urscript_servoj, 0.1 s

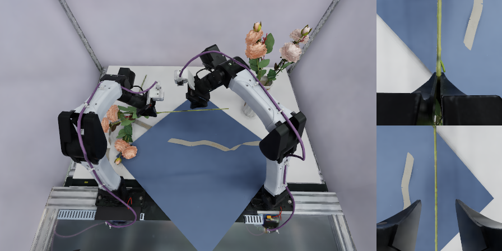R joints 34 115 119 -64 -33 -51, 346 17 225, 4 69 -72, 99 4 9, 50. L joints -5 102 82 -62 48 78, 339 180 132, 3 -74 -67, -100 -7 2, 3. Camera -114 15 842, 49 2 -87, 3 -100 -1
servoj([0.5898, 2.0011, 2.0845, -1.1181, -0.5837, -0.8898]) # right
rq_move(118) # right
servoj([-0.0842, 1.7870, 1.4328, -1.0802, 0.8299, 1.3588]) # left
rq_move(246) # left

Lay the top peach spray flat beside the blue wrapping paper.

servoj([0.5585, 1.8600, 1.9038, -1.0697, -0.5577, -0.8383]) # right
rq_move(117) # right
servoj([-0.0962, 1.7631, 1.4178, -1.0252, 0.8095, 1.2635]) # left
rq_move(255) # left
